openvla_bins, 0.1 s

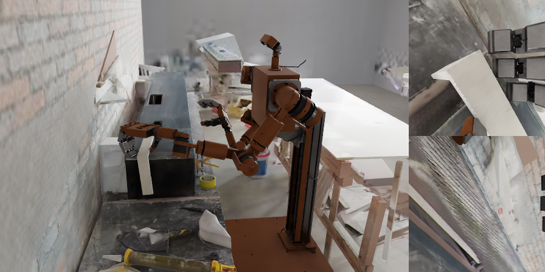R -7 -110 2389, -92 39 6, 8 34 -94, 114, tips -129 -30 147, -226 -162 111, -204 -195 108, -176 -221 95. L -298 75 1799, 18 92 34, -94 26 -20, 30, tips -134 57 130, -149 119 119, -108 130 122, -73 143 109. Camera 960, 0 -94 -34

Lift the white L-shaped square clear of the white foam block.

128 128 128 128 128 128 255 128 128 128 128 128 128 128 128 128 128 128 128 131 121 119 132 139 133 61 128 128 128 128 128 128 128 128 128 128 128 128
